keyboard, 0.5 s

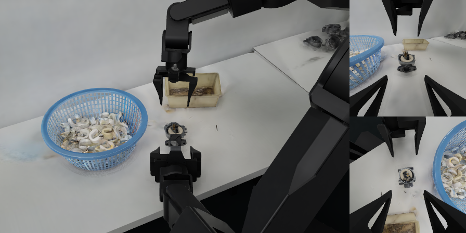R 1 707 923, -4 91 -40, -100 -1 8, 69. L 2 779 804, -1 18 98, 100 0 1, 79. Camera 839, 0 64 77, 100 0 0

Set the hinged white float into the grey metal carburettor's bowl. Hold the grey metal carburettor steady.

R> w2 z2
